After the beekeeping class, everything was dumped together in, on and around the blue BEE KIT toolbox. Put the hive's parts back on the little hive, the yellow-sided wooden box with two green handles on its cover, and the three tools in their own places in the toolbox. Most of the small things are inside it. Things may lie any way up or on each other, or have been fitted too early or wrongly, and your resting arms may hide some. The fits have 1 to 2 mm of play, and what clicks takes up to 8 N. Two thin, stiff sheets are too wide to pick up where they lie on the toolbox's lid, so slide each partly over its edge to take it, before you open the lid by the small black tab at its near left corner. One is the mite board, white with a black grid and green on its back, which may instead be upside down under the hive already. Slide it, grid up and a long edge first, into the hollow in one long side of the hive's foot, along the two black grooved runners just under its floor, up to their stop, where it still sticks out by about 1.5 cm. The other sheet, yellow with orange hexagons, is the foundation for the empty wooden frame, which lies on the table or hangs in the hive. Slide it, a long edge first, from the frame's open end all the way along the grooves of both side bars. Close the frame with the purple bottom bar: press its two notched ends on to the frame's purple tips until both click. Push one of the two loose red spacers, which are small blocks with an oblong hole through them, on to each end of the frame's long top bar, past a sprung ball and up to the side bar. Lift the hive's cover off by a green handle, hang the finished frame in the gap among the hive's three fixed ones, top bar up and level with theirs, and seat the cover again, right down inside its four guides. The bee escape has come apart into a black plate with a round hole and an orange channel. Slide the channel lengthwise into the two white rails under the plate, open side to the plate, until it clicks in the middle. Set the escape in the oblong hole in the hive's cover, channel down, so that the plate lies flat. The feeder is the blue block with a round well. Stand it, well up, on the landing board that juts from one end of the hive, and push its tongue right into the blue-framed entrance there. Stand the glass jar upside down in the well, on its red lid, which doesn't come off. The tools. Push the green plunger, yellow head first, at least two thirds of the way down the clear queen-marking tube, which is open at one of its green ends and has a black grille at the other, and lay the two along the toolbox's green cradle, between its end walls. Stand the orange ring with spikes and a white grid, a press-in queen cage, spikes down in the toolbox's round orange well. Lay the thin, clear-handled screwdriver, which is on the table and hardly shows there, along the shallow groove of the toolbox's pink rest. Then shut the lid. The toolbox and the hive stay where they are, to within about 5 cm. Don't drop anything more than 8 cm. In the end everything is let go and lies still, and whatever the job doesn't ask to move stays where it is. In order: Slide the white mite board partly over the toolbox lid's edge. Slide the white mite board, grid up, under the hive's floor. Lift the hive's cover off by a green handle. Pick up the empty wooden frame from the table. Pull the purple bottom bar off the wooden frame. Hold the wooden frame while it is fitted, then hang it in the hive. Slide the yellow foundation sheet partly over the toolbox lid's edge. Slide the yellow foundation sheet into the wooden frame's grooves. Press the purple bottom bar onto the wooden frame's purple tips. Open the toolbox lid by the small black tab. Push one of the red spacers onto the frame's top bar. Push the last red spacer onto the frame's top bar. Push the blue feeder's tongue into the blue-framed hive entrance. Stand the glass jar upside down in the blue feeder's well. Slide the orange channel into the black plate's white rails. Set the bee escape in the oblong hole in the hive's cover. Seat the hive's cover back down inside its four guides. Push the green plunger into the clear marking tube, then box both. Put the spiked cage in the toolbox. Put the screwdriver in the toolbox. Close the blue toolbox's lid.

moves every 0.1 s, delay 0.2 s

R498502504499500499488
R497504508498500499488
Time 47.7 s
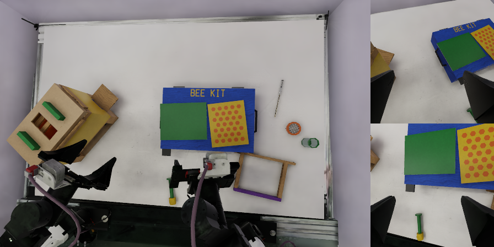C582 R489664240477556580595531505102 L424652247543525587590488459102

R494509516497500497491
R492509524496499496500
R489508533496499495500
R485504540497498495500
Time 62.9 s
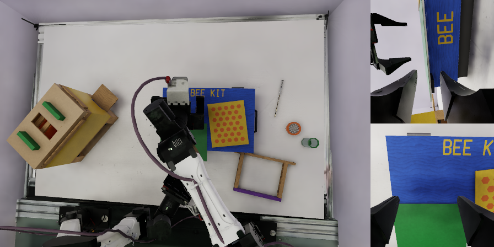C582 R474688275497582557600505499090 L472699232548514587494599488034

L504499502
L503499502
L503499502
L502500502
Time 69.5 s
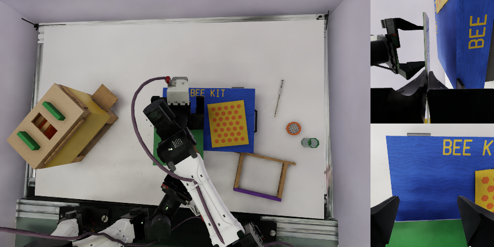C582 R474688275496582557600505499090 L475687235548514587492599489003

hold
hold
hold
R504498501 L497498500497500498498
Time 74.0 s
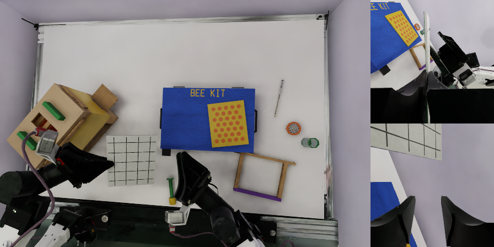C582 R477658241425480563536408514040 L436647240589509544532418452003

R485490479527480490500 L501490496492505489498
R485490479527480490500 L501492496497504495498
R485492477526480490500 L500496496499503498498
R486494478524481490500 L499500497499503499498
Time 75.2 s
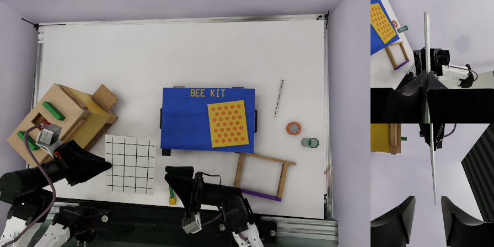C582 R469654228403480513515406469040 L436643239592499540515408465003

R497498503502498499500
R497498505
R497498506
R498498505
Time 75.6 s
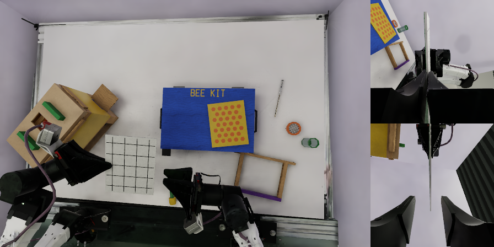C582 R468653227402482508514408465040 L436643239592500540515408465003

R499500503
hold
hold
hold
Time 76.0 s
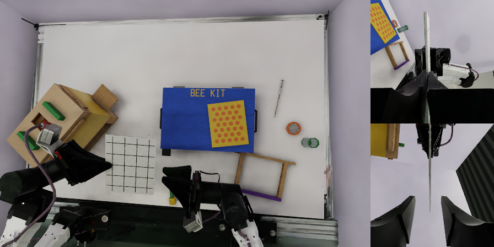C582 R468653228402482507514408464040 L436643239592500540515408465003

R497498502
R495495503
R491494505500500499500
R489495507
R486499507
R486502508497501499500
R488503508496502499500
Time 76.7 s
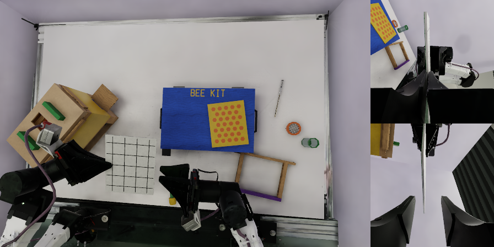C582 R466649229402482506515409461040 L436643239592500540515408465003

R492504508497503499500
R492502506497503499500
R492502506497502499500
R490501506497502499500
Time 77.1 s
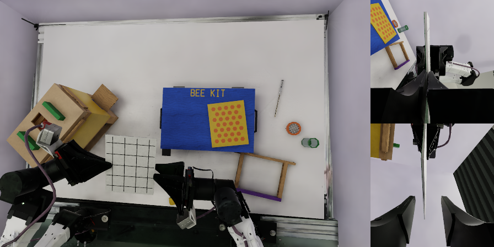C582 R463649230402482506514409461040 L436644239592500540515408465003

R491502507497502500500
R493504505497502500500
R496504504497502500500
R498502502
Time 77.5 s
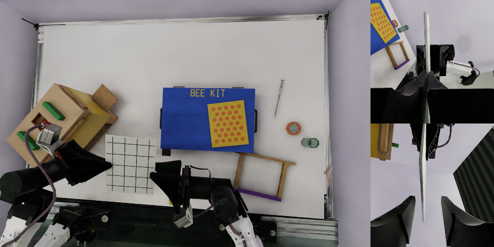C582 R461648231402482506514409461040 L436644239592500540515408465003

R498501501
R498501501
R498501501
R499502501
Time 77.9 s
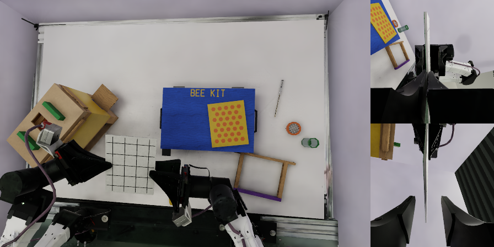C582 R461649232402483507514409462040 L436644239592500540515408465003

R500502501
hold
hold
hold
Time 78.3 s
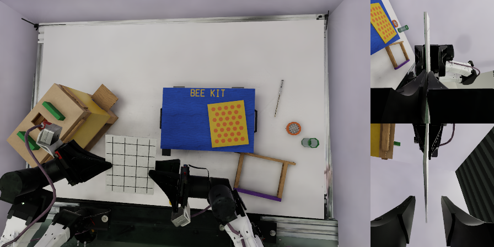C582 R460649232402482508513408463040 L436644239592500540515408465003

hold
R500501499500499499461
R500500499500499499461
R500500499500499500474
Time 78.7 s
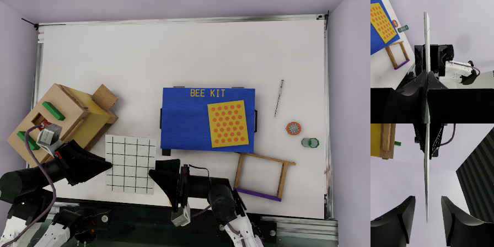C582 R460649233402482508513408463033 L436644239592500540515408465003

hold
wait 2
L500500499499500500526
L500500499499500500526
L500500499499500500523
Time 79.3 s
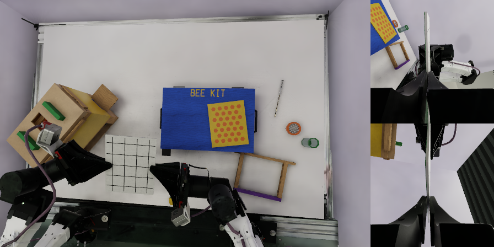C582 R460649233402483508513408464003 L436644239592500540515408465003

hold
hold
hold
hold
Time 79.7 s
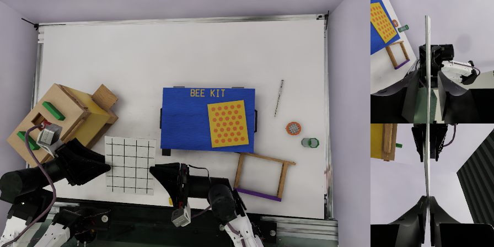C582 R460649232402483507513408464003 L436644239592500540515408465028

hold
hold
L497498499
L494497499
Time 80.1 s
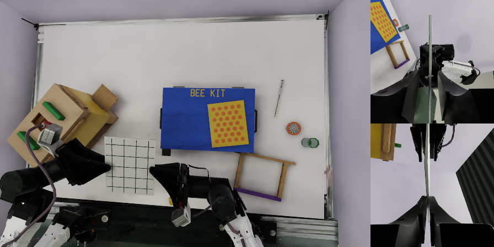C582 R460649232402483507514408463003 L436644239592501540515407466028

L488497499
L485497498
L488498497
L490499495
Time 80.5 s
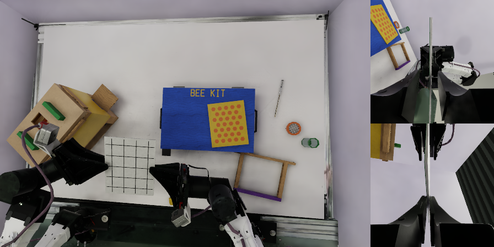C582 R460649232402483507514408463003 L434643240591500542516407466028

L492500494500503500500
L491501495
L491501495
L492501495
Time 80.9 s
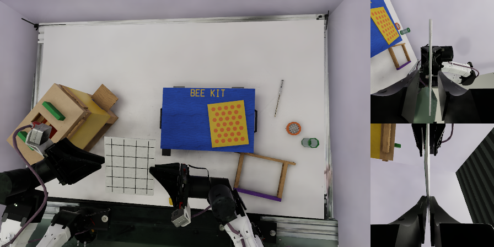C582 R460649232402483507514408463003 L431643240591500542516408465028

L492502495499503501500
L494503495499503501500
L497503495499503501500
L499502496
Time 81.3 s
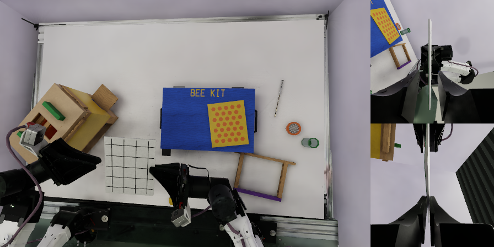C582 R460649232402483507514408463003 L427642240591499542516408465028

L500501497
L500501497
L500501498
hold
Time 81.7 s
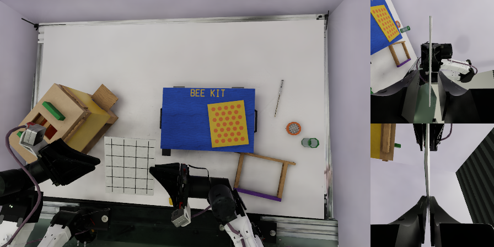C582 R460649232402483507514408463003 L427642239591500541516407466028

hold
hold
hold
hold
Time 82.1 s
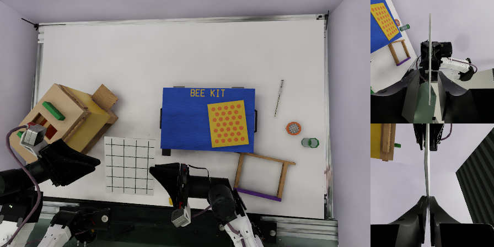C582 R460649232402482507514408463003 L427642239592500540515407466028

hold
L496499501499497502512
R500501500 L492499502498494504512
L486498503497490508509
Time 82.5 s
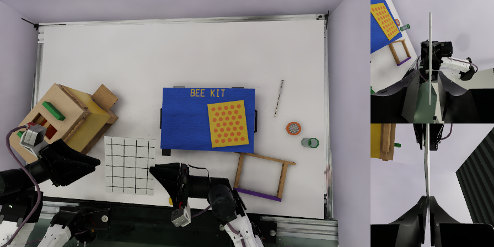C582 R460649232402482507514408463003 L427643239592500540516408465028

L482496505498486512500
L478498506496483515500
L475504508494480517500
L473510509492479519500
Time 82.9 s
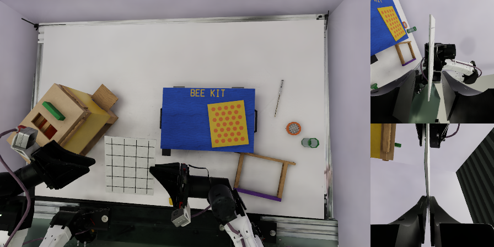C582 R460649232402483507514408463003 L423640239588507546524409467040

L471513509491478520500
L470513508490478520500
L468513507491477520500
L467512507491477520500
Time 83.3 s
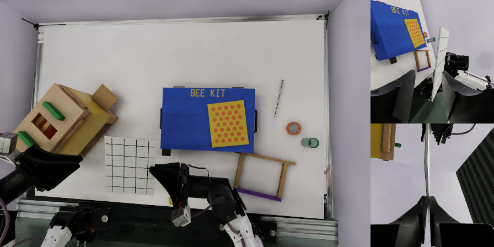C582 R460649232402483507514408463003 L417639241578520560542413474040

L466512507491476521500
R497504499499502499498 L466510508492476521500
R494507499498503499498 L466508508492476521500
R487514498497505499498 L466508507492477521500
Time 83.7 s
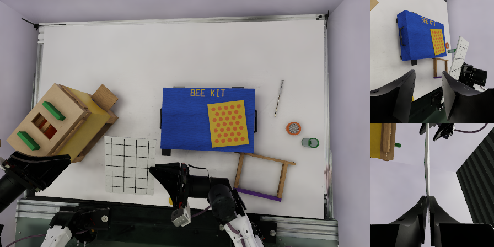C582 R460649232402482507514408463003 L408639243557537574563423491040

R481521496495507499498 L465509508492477521500
R474530496493510498498 L465508508493477520500
R470537499491513498498 L466507507493477520500
R478530503493513498498 L472504506495481516500
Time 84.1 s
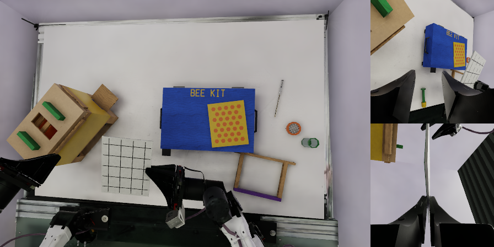C582 R456652231402482511513407466003 L399640244533549580576436508040

R480528504494515499498 L473502505496482515500
R481522504496516500498 L473502505497483514500
R477521500497516501498 L475500505497483513500
R474524498496515501498 L475498505498483513500
